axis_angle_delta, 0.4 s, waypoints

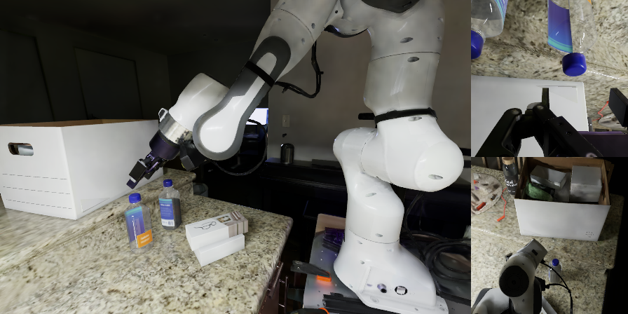R 578 198 223, 64 21 -74, -32 95 0, 65. Camera 109 525 407, 44 -87 -24, -89 -45 -2

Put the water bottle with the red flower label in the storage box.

position: 2.1 0.9 -5.6; rotation: -0.40 0.79 0.47 1.2; gripper: 6.4
